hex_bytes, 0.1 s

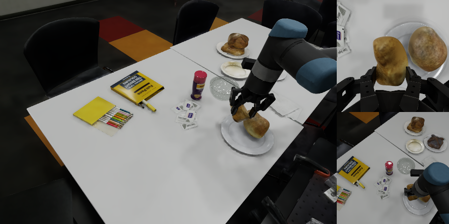R 285 498 513, -8 100 0, 99 8 -7, 49. Camera 608, 5 71 71, 100 -7 0

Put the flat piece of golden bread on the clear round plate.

7F88027FE800800800894
